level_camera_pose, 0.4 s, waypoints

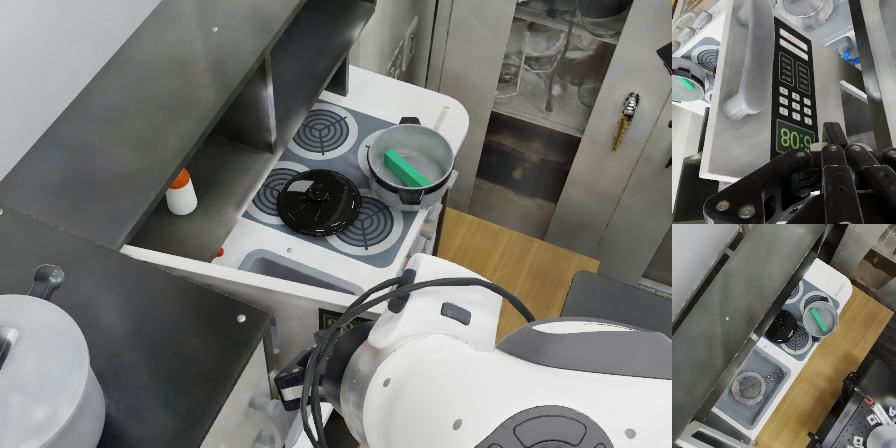R -7 629 333, -30 75 59, -90 0 -44, 0. Camera 1034, 0 81 59, 100 0 0
R498657333470575559410500456000

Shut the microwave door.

R504658359457574552423500436000
